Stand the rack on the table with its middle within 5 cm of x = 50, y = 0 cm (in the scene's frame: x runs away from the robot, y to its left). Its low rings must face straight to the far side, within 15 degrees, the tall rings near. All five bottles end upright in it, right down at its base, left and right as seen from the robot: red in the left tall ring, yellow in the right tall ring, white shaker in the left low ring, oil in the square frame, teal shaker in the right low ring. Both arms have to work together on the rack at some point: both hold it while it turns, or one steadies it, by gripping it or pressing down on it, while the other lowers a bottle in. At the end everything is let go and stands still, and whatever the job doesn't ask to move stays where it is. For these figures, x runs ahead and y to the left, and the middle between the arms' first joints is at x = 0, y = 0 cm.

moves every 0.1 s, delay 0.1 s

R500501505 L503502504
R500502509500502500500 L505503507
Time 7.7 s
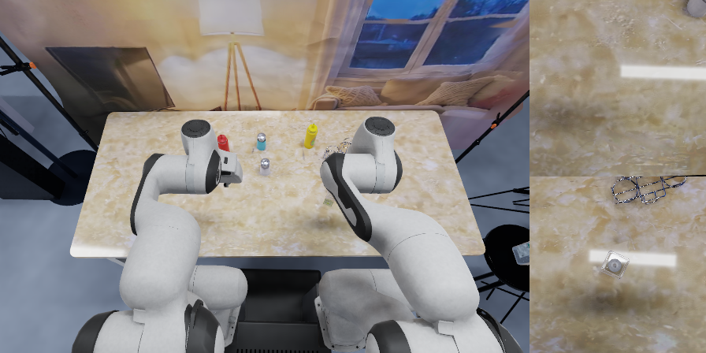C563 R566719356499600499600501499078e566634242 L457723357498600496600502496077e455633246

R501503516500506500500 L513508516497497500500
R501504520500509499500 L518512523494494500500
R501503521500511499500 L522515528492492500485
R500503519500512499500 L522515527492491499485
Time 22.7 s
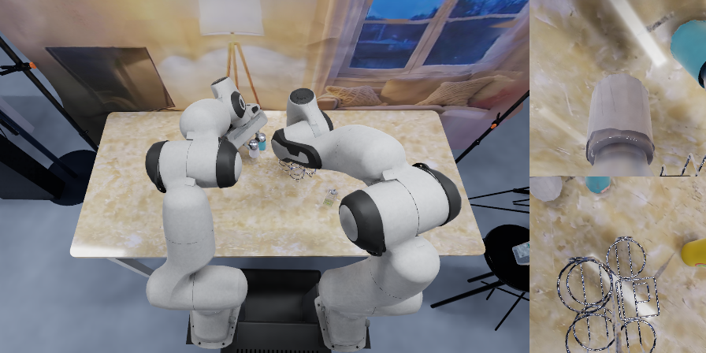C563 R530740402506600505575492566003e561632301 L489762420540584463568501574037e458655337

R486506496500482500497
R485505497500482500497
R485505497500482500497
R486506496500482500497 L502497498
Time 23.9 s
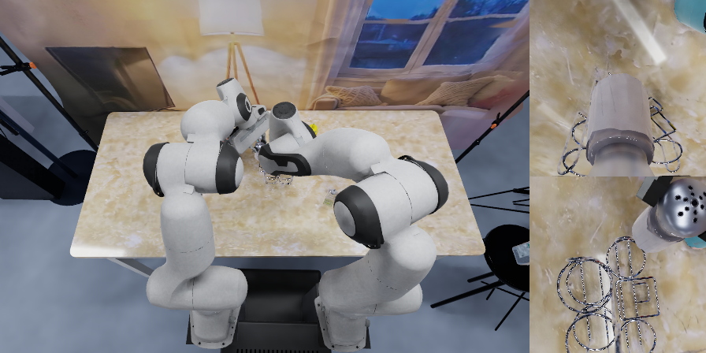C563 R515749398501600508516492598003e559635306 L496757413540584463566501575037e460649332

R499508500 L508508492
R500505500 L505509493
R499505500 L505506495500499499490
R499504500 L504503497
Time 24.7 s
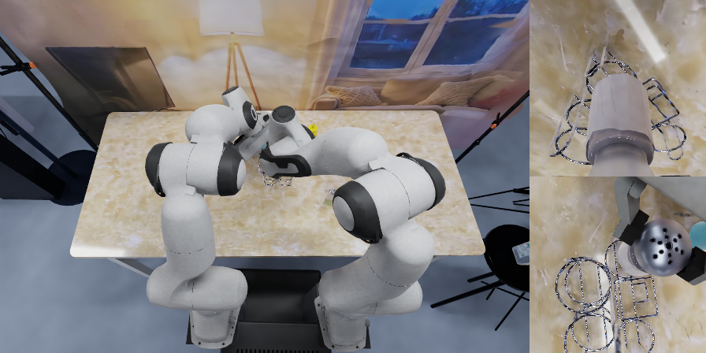C563 R514752399501600508514492599003e559636308 L501761409541583464564501576037e461649331

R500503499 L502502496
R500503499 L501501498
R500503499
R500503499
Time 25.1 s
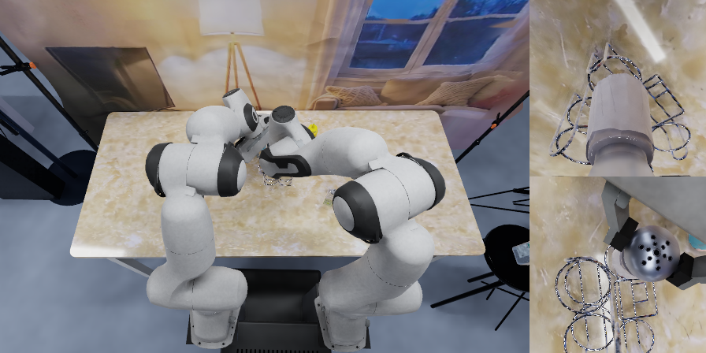C563 R514752399501600508514492599003e559636308 L501762407542584464564501576037e461648330

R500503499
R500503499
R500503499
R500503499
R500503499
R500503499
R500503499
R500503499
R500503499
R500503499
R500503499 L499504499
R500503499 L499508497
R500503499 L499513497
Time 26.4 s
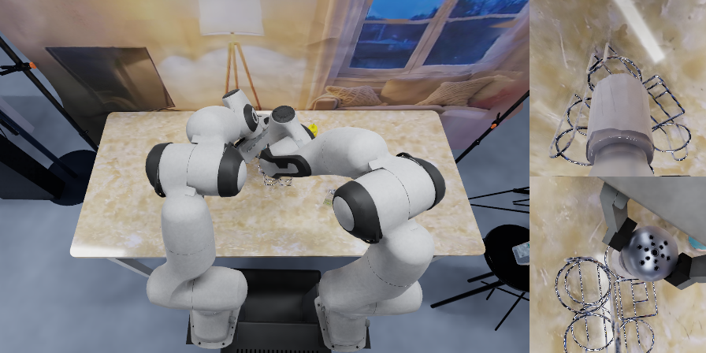C563 R514752399501600508514492599003e559636308 L501763407542584464564501577037e461648330

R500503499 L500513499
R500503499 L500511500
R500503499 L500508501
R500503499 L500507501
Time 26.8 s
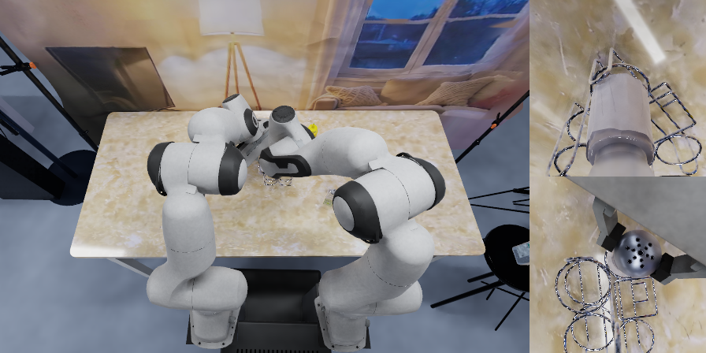C563 R514752399501600508514492599003e559636308 L501767406542584464564501577037e462649332

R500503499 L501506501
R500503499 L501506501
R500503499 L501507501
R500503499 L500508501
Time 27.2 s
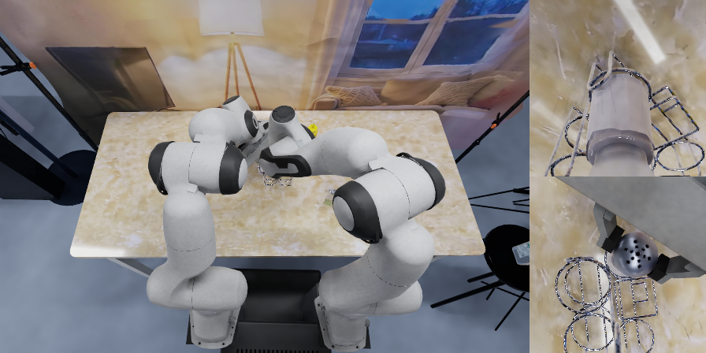C563 R514752399501600508514492599003e559636308 L501769406542584465564500577037e462650333

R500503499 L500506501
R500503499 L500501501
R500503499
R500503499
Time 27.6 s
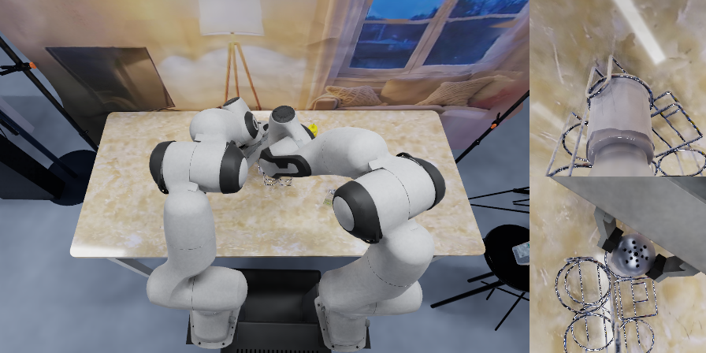C563 R514752399501600508514492599003e559636308 L501771406542584464564500577037e462651334

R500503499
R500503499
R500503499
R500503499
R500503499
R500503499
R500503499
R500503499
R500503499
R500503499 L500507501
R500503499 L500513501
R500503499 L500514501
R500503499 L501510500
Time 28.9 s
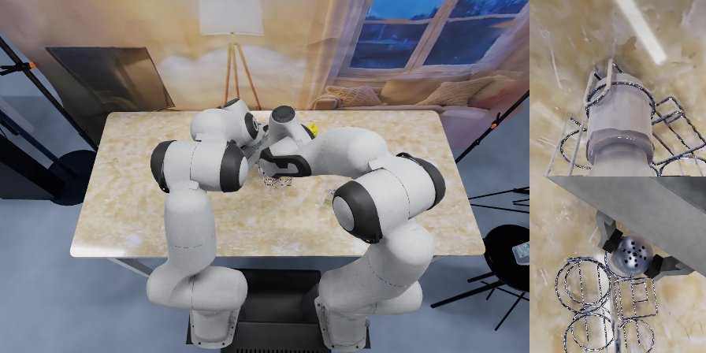C563 R514752399501600508514492599003e559636308 L500774406542583464564501577037e462653335

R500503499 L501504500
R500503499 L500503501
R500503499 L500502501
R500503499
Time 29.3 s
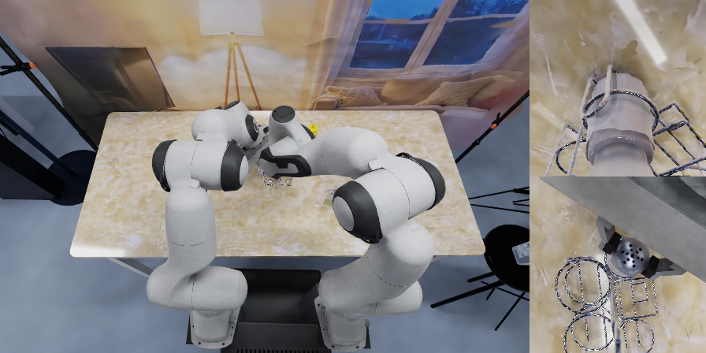C563 R514752399501600508514492599003e559636308 L501776406542584464564501577037e462654336

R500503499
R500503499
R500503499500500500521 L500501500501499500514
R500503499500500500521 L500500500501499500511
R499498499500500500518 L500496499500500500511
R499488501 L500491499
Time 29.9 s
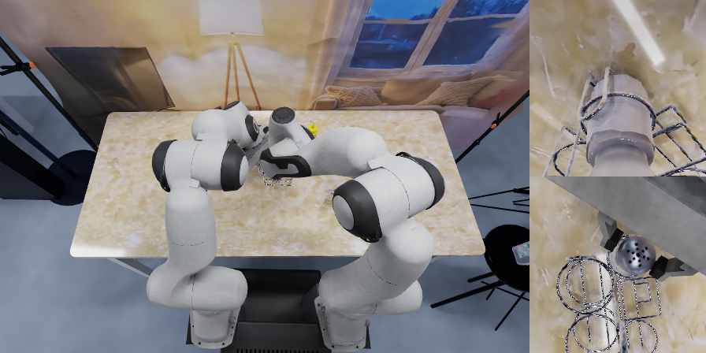C563 R514753398501600508514492599024e559636308 L501776406542584465564500577045e462654336

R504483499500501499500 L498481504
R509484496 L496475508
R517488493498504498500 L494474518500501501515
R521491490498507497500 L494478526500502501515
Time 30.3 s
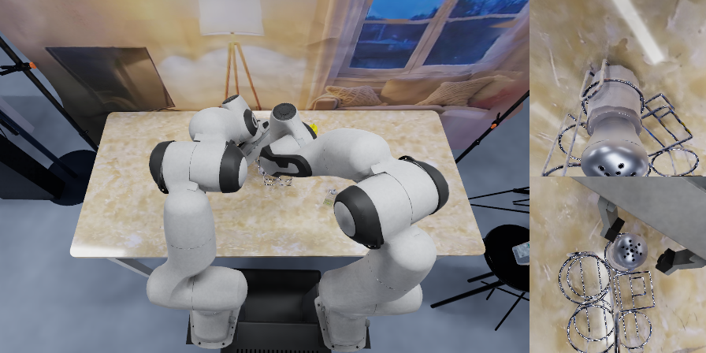C563 R517748398502600508516492598024e559634304 L500769409542584465564500577050e461652334

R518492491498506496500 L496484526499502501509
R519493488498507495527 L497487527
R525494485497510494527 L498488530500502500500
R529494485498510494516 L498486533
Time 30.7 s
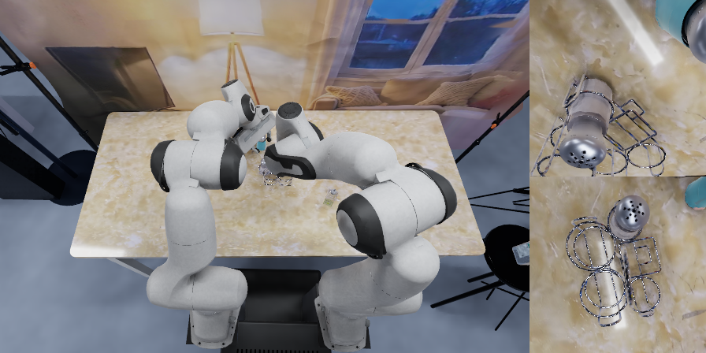C563 R525746393509600504527494596044e560632299 L499762420541584464566500575061e461655337

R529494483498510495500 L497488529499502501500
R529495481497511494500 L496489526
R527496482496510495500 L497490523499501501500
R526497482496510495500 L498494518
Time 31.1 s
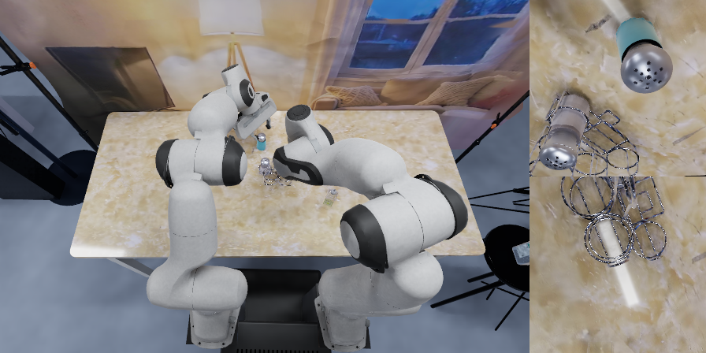C563 R537745386517599497542496591052e560630292 L498757431539584463568500573061e461662342

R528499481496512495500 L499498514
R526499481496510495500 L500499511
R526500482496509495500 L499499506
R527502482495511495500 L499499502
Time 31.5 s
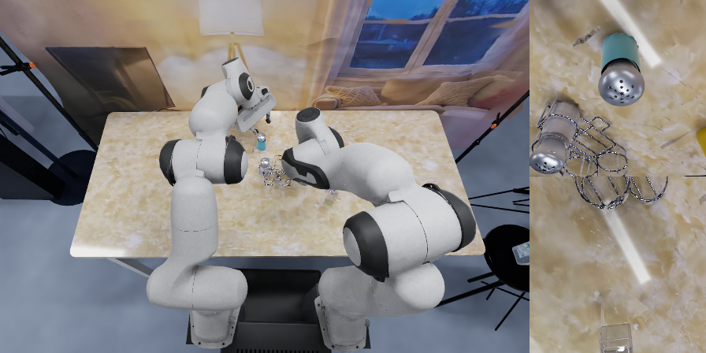C563 R547745379522597489554497584052e561629288 L498756437539584463568500573061e461666346

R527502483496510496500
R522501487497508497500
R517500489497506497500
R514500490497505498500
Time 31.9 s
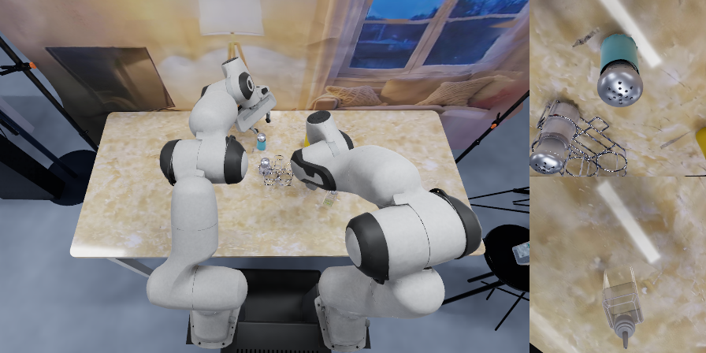C563 R558746372525594479566499575052e562629287 L498756437539584463568500573061e461667346

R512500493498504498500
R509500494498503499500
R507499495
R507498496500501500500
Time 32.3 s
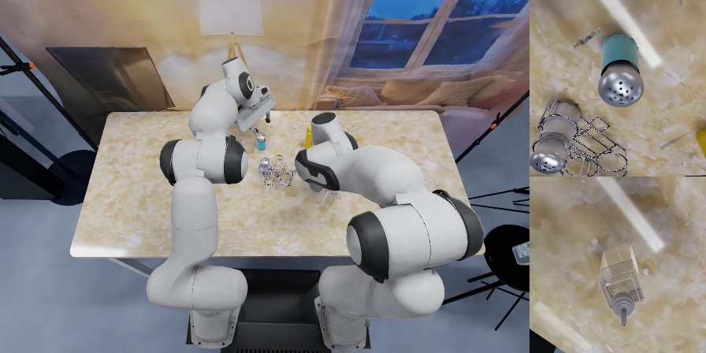C563 R562747370526593475570500572052e563629286 L498756437539584463568501573061e461667346

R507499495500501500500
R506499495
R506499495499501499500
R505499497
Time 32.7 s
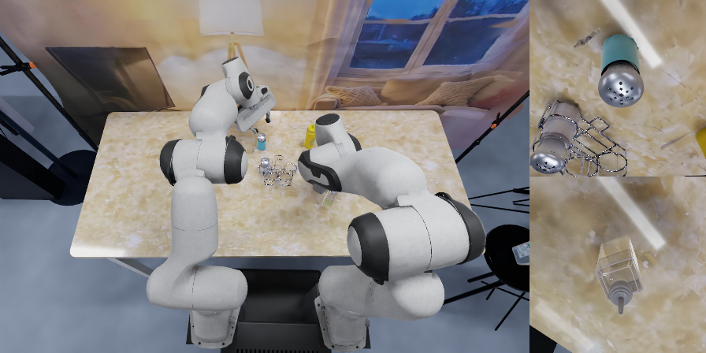C563 R565747368526593474571500570052e563628285 L498756437539584463568501573061e461667346

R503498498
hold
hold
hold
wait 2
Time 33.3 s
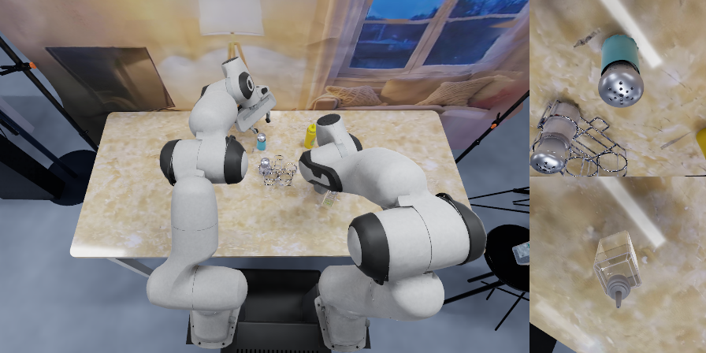C563 R566747367526593473571500570052e563628285 L498756437539584463568501573061e461667346

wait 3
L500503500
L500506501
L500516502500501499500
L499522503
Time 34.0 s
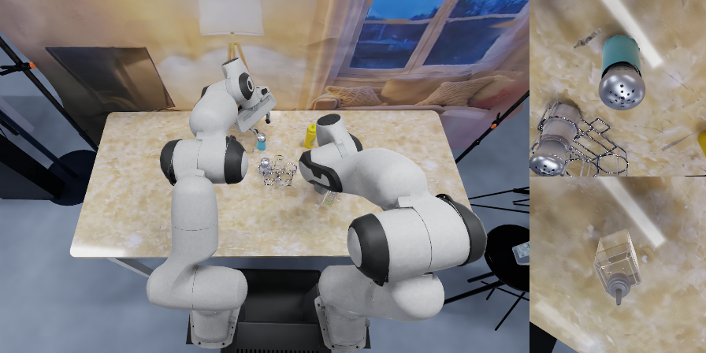C563 R566747367527593473571500570052e563628285 L498757437539584462569501573061e461668347

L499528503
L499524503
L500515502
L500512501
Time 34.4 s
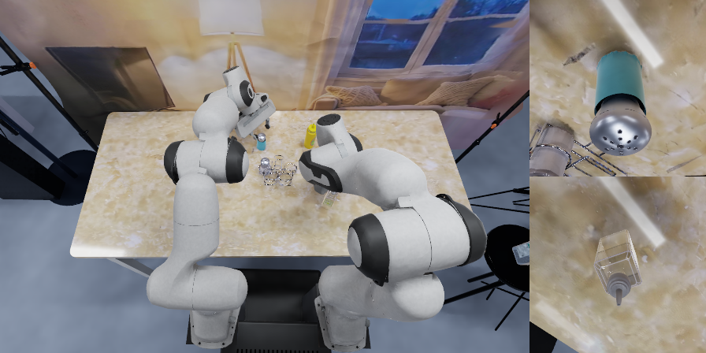C563 R566747367526593473571500570052e563628285 L497767438539584462569501572061e461673349

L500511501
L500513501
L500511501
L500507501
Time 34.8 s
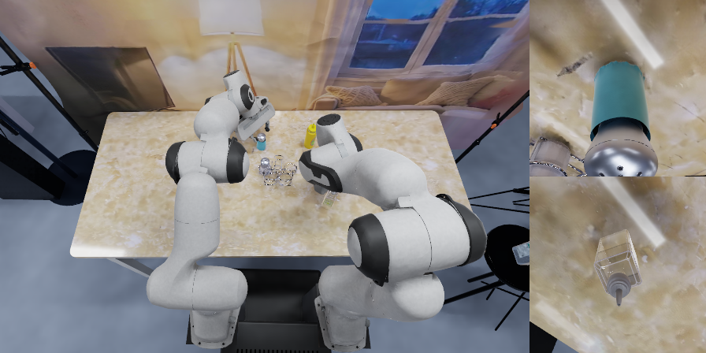C563 R566747367526593473571500570052e563628285 L497773438539584462569501572061e461676351

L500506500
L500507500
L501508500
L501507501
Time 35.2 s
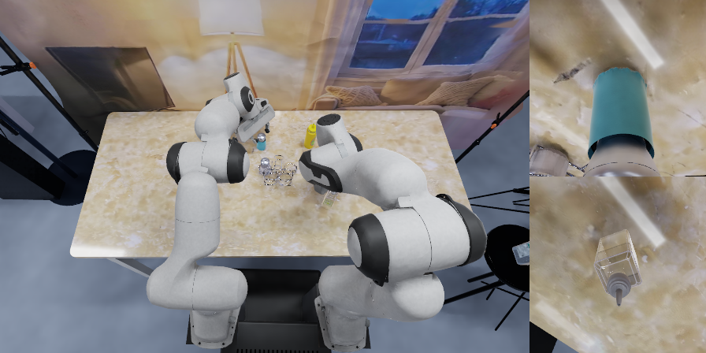C563 R566747367526593473571500570052e563628285 L497775438539584462569501572061e461677351

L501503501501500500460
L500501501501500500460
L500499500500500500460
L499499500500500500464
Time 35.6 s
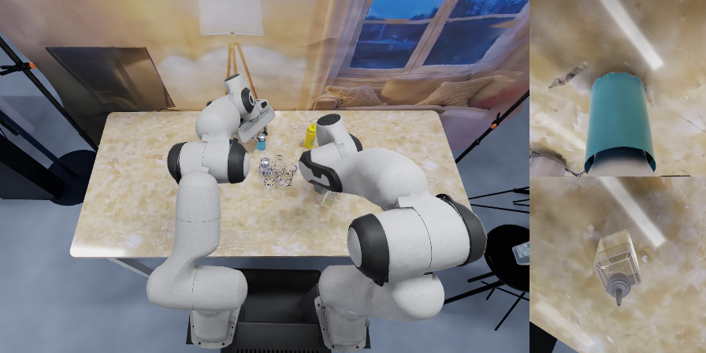C563 R566747367526593473571500570052e563628285 L497777438539584462569501572037e462678352

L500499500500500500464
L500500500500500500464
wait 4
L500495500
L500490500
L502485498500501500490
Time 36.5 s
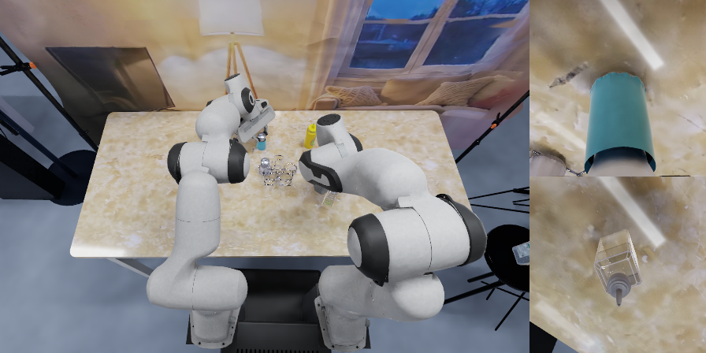C563 R566747367526593473571500570052e563628285 L497777438539584462569501572037e462678351

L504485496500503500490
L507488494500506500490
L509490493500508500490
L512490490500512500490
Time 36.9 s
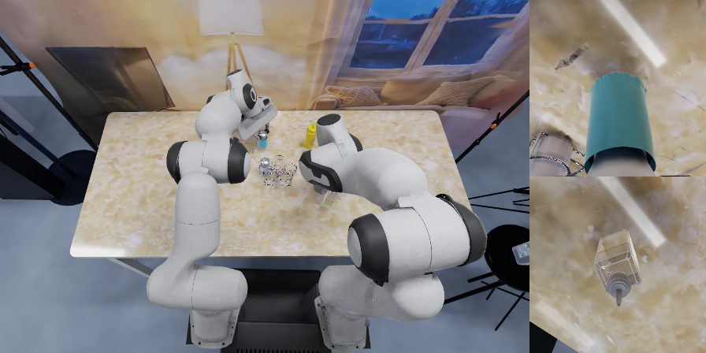C563 R566747367526593473571500570052e563628285 L499770437537584460573501568037e463675350

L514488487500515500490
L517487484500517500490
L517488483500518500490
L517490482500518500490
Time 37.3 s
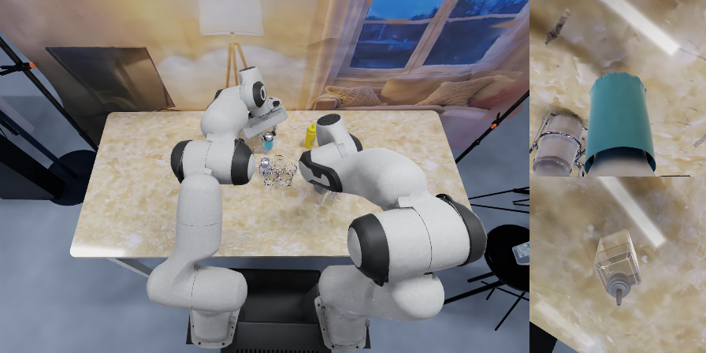C563 R566747367526593473571500570052e563628285 L506766431527584453587500550037e466673348

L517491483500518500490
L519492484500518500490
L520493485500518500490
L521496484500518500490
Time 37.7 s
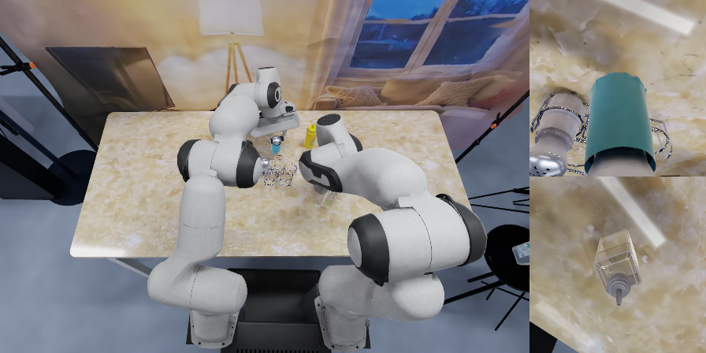C563 R566747367526593473571500570052e563628285 L513762423513584447597500524037e471671347

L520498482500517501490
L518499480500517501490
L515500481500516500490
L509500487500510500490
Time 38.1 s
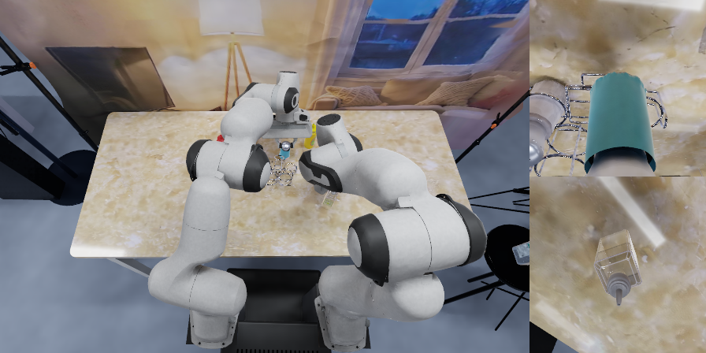C563 R566747367526593473571500570052e563628285 L522762415499584446600501499037e476670345

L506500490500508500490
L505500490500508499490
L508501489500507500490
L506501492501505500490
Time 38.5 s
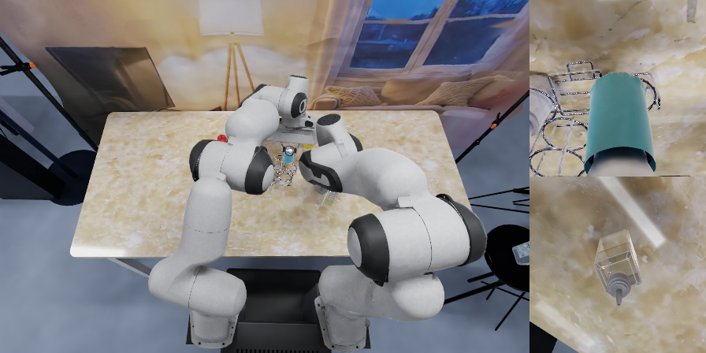C563 R566747367526593473571500570052e563628285 L525762411492584446599500486037e478668343

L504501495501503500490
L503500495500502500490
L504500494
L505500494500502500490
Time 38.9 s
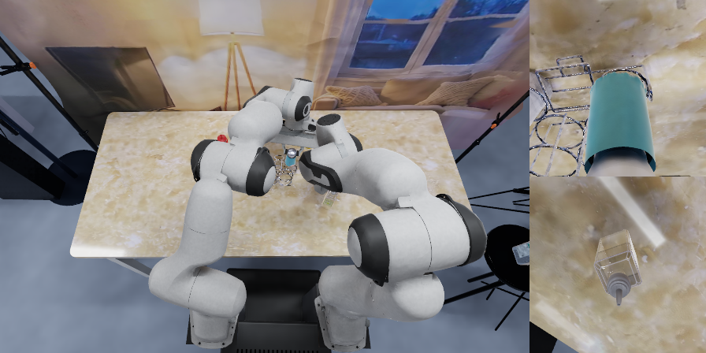C563 R566747367526593473571500570052e563628285 L527762408490584446598501482037e479667342

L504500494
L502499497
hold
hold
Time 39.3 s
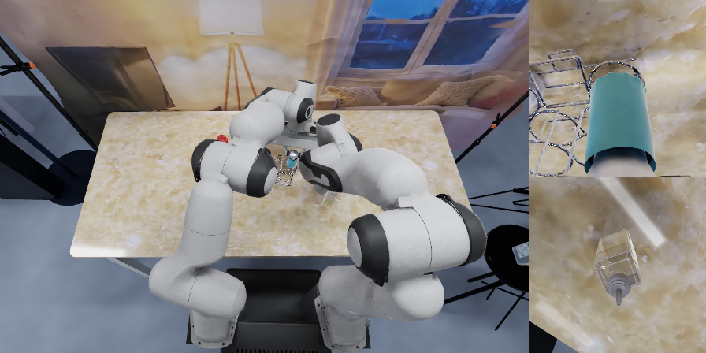C563 R566747367526593473571500570052e563628285 L528762406489584446598501480037e480666341

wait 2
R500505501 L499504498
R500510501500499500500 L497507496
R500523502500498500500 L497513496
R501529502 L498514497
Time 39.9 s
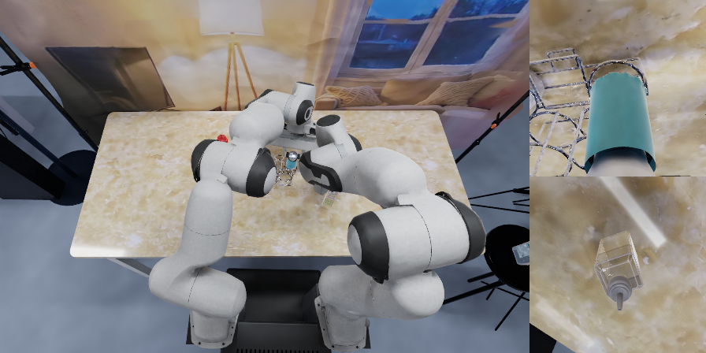C563 R566749367526592473571501571052e563629287 L527764405489584446598501481037e479666341

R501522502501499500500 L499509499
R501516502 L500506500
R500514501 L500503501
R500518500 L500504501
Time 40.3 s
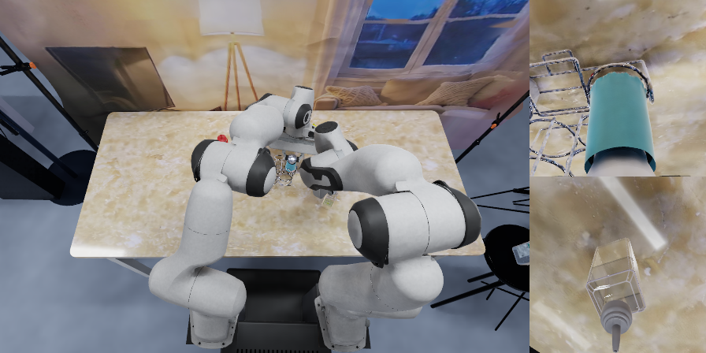C563 R566757368526593473570501572052e564630293 L527768405489584447598501481037e479666341

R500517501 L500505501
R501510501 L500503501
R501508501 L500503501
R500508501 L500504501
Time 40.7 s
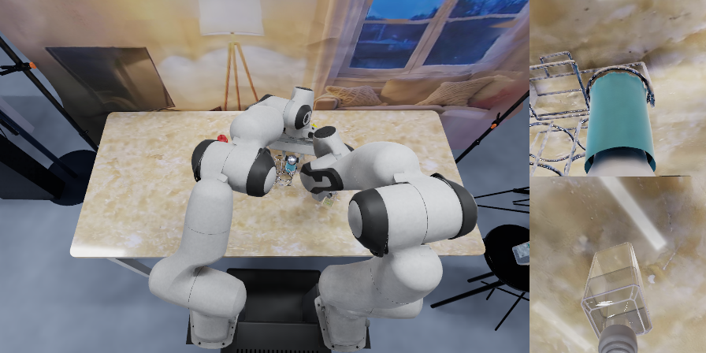C563 R566763368527593473570501572052e565631298 L527769405489584447598501481037e479667342

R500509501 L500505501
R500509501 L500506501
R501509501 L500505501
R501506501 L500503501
